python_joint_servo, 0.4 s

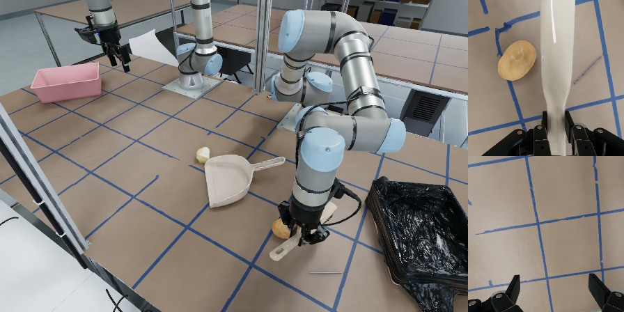R joints 85 -87 89 -88 -90 4, 508 -281 314, -6 1 -100, -16 -99 0, 87. L joints -65 -129 -64 -75 90 -141, 733 575 139, 0 0 -100, 25 97 -1, 26. Camera 1158 643 763, -64 -40 -65, -53 85 0
right.servo_j([1.491, -1.525, 1.548, -1.536, -1.574, 0.073])
right.gripper.move(0.087)
left.servo_j([-1.131, -2.257, -1.122, -1.317, 1.567, -2.458])
left.gripper.move(0.026)

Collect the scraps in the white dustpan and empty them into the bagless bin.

right.servo_j([1.672, -1.342, 1.379, -1.562, -1.577, -0.232])
left.servo_j([-1.130, -2.257, -1.123, -1.317, 1.567, -2.458])
left.gripper.move(0.000)
